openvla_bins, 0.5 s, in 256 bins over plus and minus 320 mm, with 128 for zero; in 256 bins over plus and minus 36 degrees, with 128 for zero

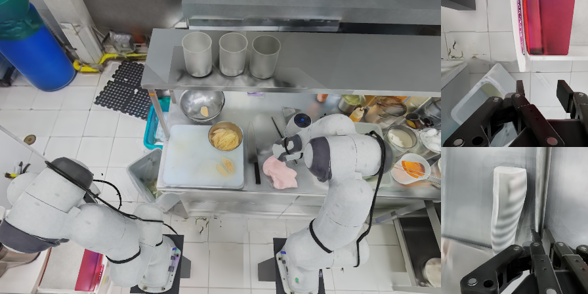R 347 -15 1360, 6 27 96, -94 33 -4, 10. L -580 304 1203, 0 46 89, -100 -3 1, 43. Camera 1218, 1 -46 -89

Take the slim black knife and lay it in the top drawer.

125 124 116 129 127 128 1 128 128 128 128 128 128 126
